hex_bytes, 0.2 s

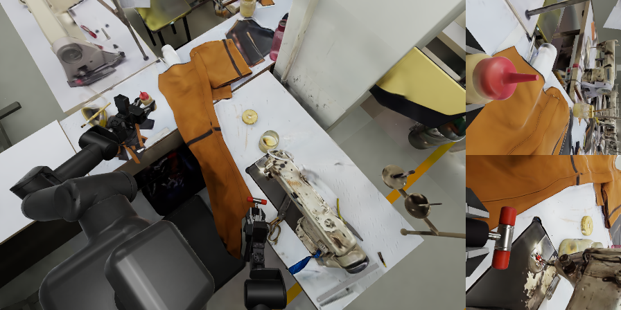R 91 947 26, 4 58 81, 100 0 -5, 33. L -387 930 518, 36 38 85, 92 0 -39, 46. Camera 1038, 0 96 27, 100 0 0

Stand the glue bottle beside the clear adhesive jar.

9536EBA3589C805785FFF7FE809802800800800FFF
